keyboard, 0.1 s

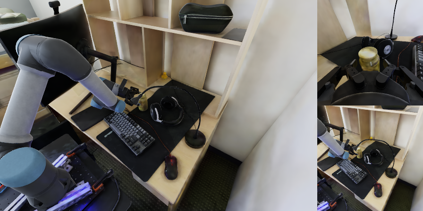R -120 611 750, 90 41 -10, -17 13 -98, 85. Camera 697, 0 66 75, 100 0 0

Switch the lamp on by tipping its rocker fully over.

> a11 r10 w1 x1
